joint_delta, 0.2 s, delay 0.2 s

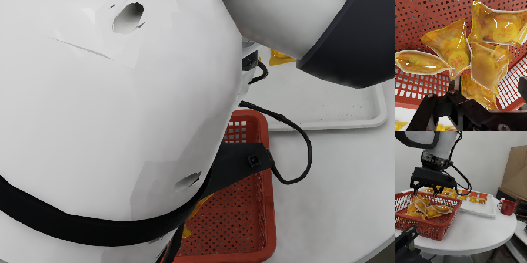R joints -62 32 53 -156 16 181 -72, 413 40 123, 15 40 -90, -68 70 20, 75. Camera -97 -209 855, 61 21 -76, 19 -97 -12

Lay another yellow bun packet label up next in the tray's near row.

R671631376543492662476499
